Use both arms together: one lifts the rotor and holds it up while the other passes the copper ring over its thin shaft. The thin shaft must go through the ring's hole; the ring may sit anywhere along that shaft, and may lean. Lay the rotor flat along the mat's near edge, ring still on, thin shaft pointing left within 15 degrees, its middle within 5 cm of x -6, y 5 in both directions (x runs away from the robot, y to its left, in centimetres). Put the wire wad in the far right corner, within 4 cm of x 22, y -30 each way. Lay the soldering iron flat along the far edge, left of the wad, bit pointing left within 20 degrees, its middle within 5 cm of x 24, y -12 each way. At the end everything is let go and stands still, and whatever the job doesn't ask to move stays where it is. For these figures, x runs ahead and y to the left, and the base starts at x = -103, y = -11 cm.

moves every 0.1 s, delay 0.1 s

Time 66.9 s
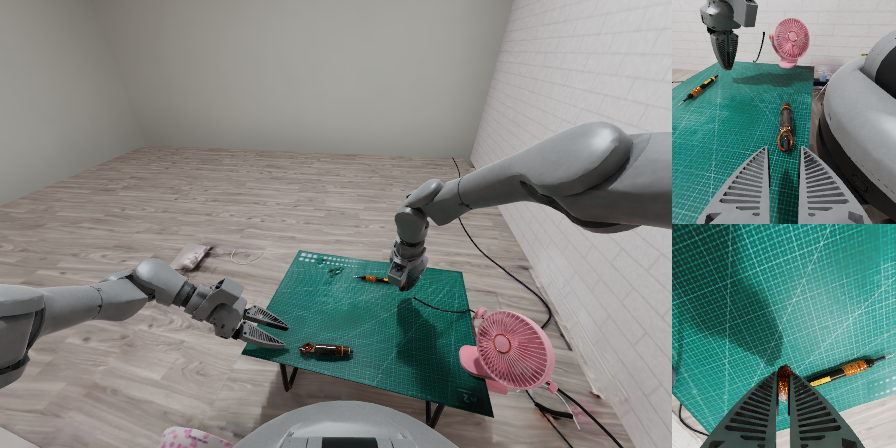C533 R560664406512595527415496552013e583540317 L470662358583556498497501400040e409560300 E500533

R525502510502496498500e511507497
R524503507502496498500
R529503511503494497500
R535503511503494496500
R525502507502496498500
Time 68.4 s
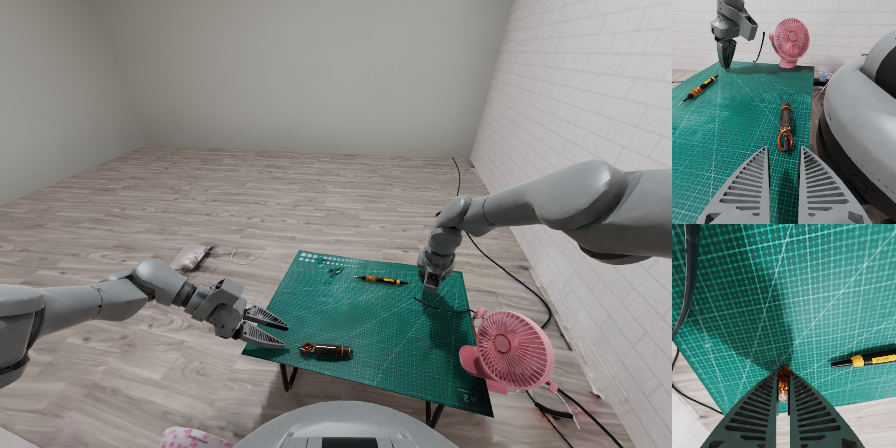C533 R582671416514591538407499538013e588548315 L471662358583556498497501400040e409560300 E500533

R505506501501498499500
R504504500
R505501500
R505499502
R505498503
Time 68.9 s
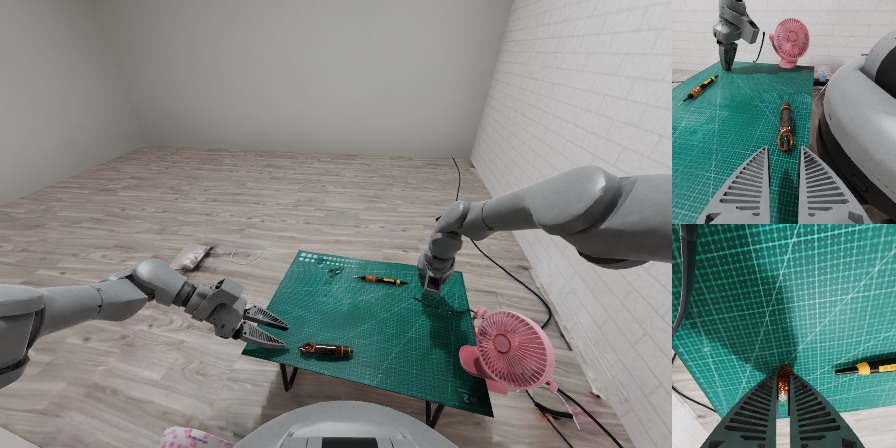C533 R583674416514591539407499536013e588550314 L471662358583556498497501400040e409560300 E500533

R505498503
R505498502
R503499502
R502499501e500504499
hold
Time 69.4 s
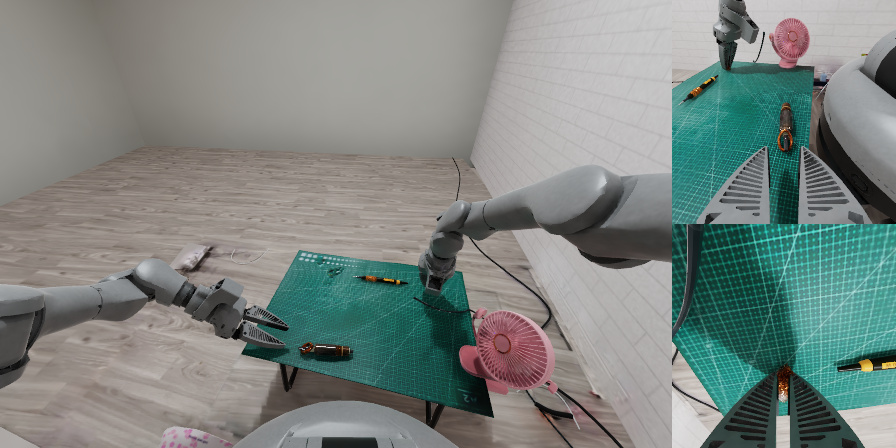C533 R584673417515591539407500536013e589549314 L471662358583556498497501400040e409560300 E500533

R500503497
R499502499
R498501499
hold
hold
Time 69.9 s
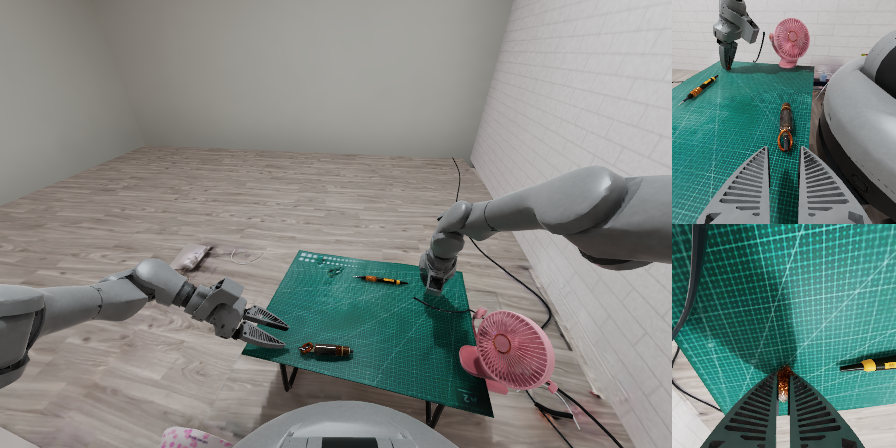C533 R584673416515591539407500536013e589550314 L471662358583556498497501400040e409560300 E500533

R501499502
hold
hold
hold
hold
R500501499499500500524
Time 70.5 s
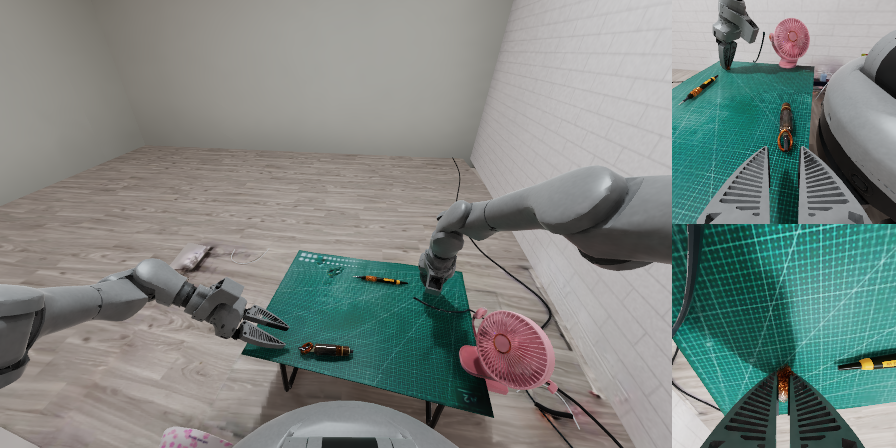C533 R584673417515591539407500536013e589550314 L471662358583556498497501400040e409560300 E500533

R500501500499500500524
R498501500500500500515
R498501499
hold
R503497503
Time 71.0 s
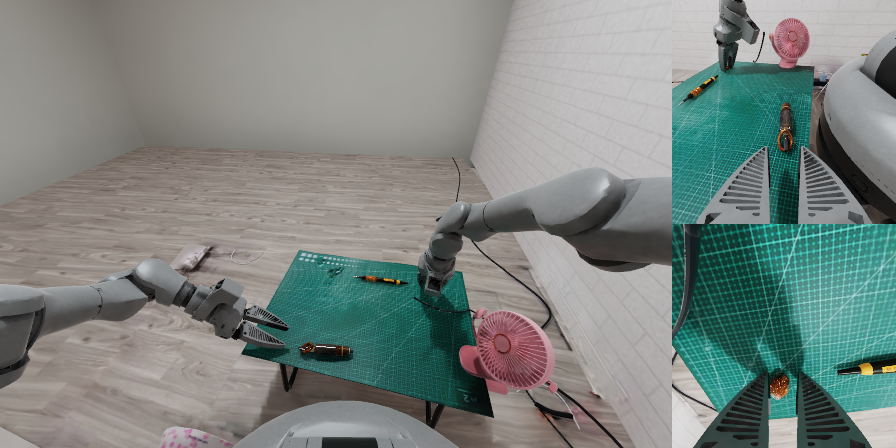C533 R583674416515591539407500536035e589550314 L471662358583556498497501400040e409560300 E500533

R502499502
R497484491
R493467483
R495451485
R495447486
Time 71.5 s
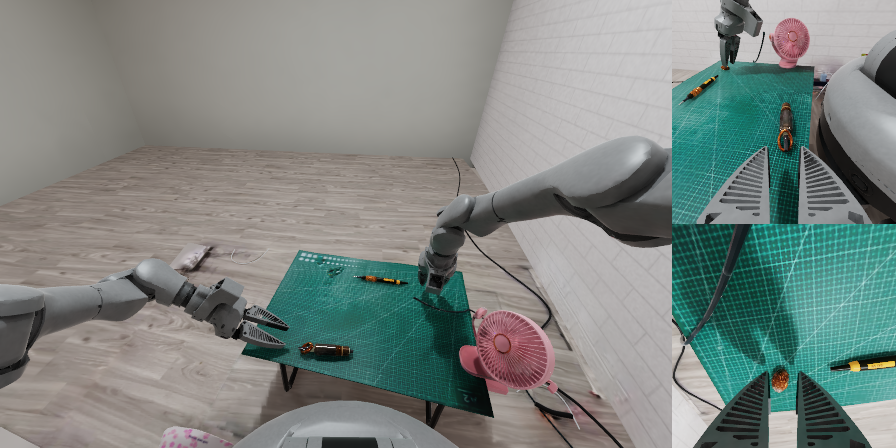C533 R582666411515591538407500536035e593541314 L470662358583556498497501400040e409560300 E500533

R498466493
R501485500
R503498500
R503500500
R503501500
